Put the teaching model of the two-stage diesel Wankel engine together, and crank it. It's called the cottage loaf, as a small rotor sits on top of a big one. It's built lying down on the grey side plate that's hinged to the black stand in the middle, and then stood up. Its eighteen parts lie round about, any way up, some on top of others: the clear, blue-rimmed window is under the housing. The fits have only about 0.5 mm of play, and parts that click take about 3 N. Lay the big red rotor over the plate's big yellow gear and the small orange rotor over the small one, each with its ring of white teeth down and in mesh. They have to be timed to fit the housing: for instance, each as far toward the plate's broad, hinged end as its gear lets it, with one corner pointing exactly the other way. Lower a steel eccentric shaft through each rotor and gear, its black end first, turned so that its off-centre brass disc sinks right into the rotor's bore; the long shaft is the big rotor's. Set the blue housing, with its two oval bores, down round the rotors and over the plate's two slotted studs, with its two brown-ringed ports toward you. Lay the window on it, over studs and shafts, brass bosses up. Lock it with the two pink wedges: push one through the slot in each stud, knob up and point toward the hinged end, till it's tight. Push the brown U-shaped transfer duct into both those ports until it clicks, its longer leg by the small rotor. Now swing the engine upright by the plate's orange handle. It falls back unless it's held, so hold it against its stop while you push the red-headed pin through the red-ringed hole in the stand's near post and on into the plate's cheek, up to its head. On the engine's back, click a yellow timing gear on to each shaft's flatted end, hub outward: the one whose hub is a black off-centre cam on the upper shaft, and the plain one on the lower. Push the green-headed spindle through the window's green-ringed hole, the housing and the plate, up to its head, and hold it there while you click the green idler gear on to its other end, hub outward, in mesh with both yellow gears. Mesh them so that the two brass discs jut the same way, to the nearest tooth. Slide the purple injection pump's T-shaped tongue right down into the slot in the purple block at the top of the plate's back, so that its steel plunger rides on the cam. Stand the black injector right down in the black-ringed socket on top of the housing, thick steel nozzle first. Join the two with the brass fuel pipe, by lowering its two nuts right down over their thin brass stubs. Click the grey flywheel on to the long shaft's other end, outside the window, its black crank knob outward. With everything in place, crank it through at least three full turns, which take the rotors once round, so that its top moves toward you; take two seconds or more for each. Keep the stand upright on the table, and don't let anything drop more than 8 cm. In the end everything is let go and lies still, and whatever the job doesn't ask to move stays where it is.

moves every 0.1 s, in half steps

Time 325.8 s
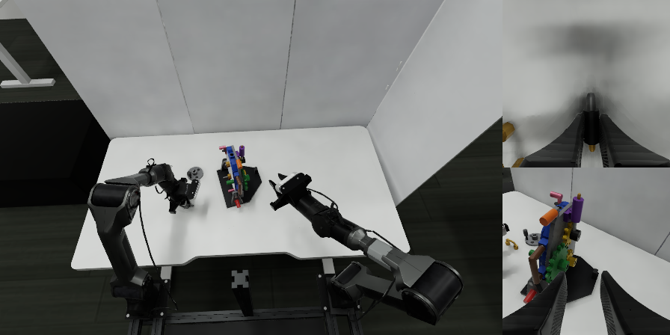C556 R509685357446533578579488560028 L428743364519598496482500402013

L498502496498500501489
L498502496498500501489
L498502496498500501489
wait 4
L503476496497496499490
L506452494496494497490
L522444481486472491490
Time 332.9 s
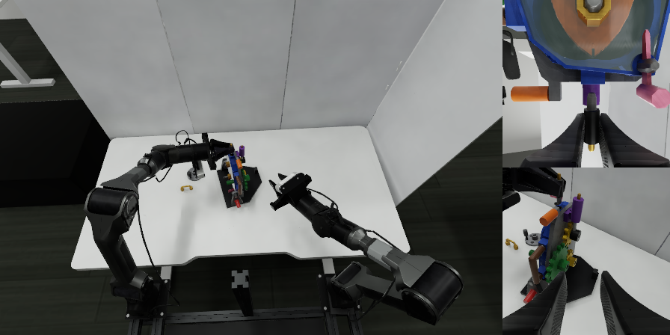C556 R509685357446533578579488560028 L475683386594521528472500596012

L499508498
L500506500
L500504500
hold
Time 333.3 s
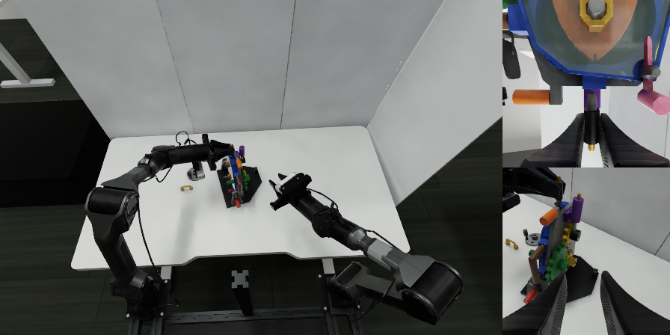C556 R509685357446533578579488560028 L475684386594521528472500596012

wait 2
L500504500
L500508500
L500510500
L498510501
L500512500
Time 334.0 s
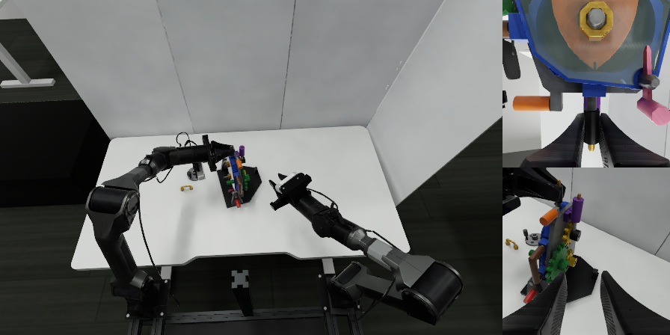C556 R509685357446533578579488560028 L475686386594521528472501596012

L500514500
L500512500
L502514499
L502516499
